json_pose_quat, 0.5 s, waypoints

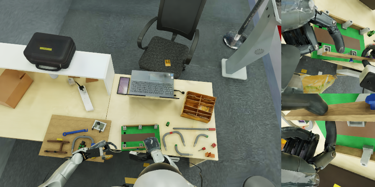R 326 7 78, 14 9 -99, 92 35 17, 8, tips 30 116 121, 18 131 130, 2 107 74, -19 110 78, -39 109 74. L 264 197 183, -38 -87 -32, -93 34 16, 39, tips 55 -108 117, 60 -153 130, 28 -105 68, 7 -114 72, -12 -119 68. Camera 74 43 1320, 46 1 -89, 5 -100 1
{"right": {"position": [0.326, 0.007, 0.078], "rotation": [0.033, 0.565, 0.821, 0.079], "gripper": 0.008, "thumb": [0.030, 0.116, 0.121], "index": [0.018, 0.131, 0.130], "middle": [0.002, 0.107, 0.074], "ring": [-0.019, 0.110, 0.078], "little": [-0.039, 0.109, 0.074]}, "left": {"position": [0.264, 0.197, 0.183], "rotation": [0.513, 0.503, -0.638, 0.276], "gripper": 0.039, "thumb": [0.055, -0.108, 0.117], "index": [0.060, -0.153, 0.130], "middle": [0.028, -0.105, 0.068], "ring": [0.007, -0.114, 0.072], "little": [-0.012, -0.119, 0.068]}}

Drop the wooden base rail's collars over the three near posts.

{"right": {"position": [0.326, 0.007, 0.063], "rotation": [0.031, 0.562, 0.823, 0.082], "gripper": 0.000, "index": [0.018, 0.130, 0.130]}, "left": {"position": [0.264, 0.197, 0.184], "rotation": [0.514, 0.504, -0.638, 0.274], "gripper": 0.043, "thumb": [0.055, -0.109, 0.117], "index": [0.060, -0.152, 0.130]}}
